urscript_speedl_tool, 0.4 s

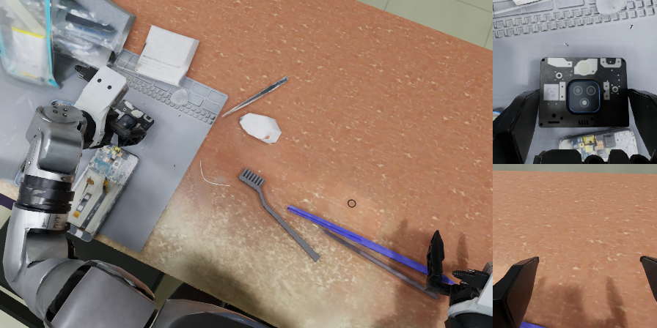R 316 642 89, 20 35 91, 97 5 -23, 81. L -204 691 301, 33 84 42, 80 -1 -60, 69. Camera 731, 0 95 31, 100 0 0

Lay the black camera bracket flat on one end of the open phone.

speedl(in_tool([0.000, 0.000, 0.000, 0.00, 0.00, 0.00]), a=5) # right
rq_move(0) # right
speedl(in_tool([-0.034, 0.023, -0.091, 0.13, 0.01, -0.24]), a=5) # left
rq_move(74) # left
